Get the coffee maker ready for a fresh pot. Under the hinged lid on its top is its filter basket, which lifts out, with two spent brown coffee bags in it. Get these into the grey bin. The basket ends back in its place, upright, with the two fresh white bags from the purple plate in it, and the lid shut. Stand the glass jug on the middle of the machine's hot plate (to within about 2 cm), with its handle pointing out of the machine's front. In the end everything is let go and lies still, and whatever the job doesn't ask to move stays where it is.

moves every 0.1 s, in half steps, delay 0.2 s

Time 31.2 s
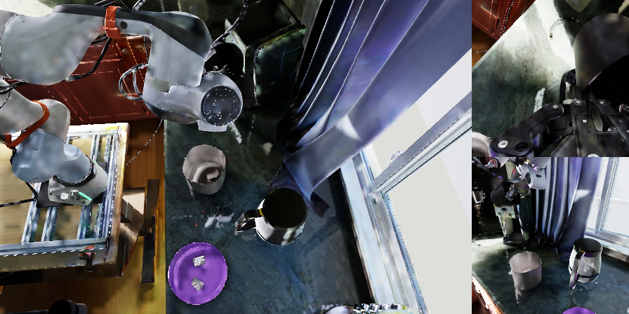C564 R482666390486568572575460553006e373613354

R549444567461492466494
R549448570463492466495
R551452568463490466494
R541468550473494476494
R545474551473494476494
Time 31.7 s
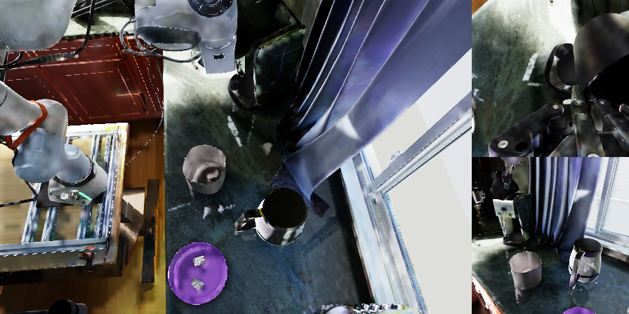C564 R490655403500586551562460568006e372612357

R553476554470492476494
R549484547477494480494
R552484561476492479494
R556484565473492476495
R551490554477494480495
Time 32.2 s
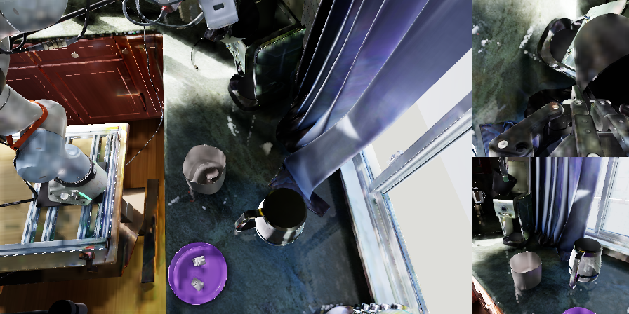C564 R495648413513593534552465578006e374613360

R552492564476492479495
R558494570472492477495
R551498557477494480494
R553504568476492479495
R559508571472490477494
